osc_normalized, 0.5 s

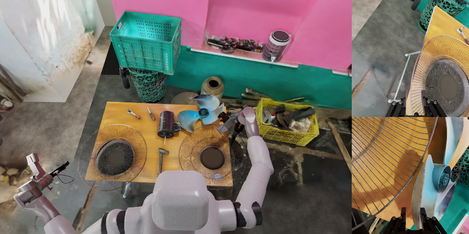R 634 -325 94, 45 35 -82, 62 53 57, 24. L 354 627 172, 72 -14 -68, 21 -89 41, 27. Camera -83 10 1318, 52 -2 -85, -7 -100 -1

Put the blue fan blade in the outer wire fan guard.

[0.052, 0.042, -0.092, 0.000, 0.000, 0.000, 0.27, 0.000, 0.000, 0.000, 0.000, 0.000, 0.000, 0.26]
